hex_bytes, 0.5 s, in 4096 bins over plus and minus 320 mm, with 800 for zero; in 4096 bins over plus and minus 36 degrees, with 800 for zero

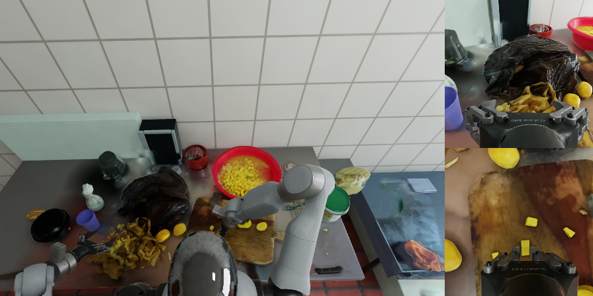R -24 1130 456, -25 97 9, 33 0 94, 18. L -520 989 397, 28 59 76, 94 -2 -33, 102. Camera 1173, -1 74 68, 100 1 0

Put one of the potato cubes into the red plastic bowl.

8148057B38018057F6E2D800800800800800800000
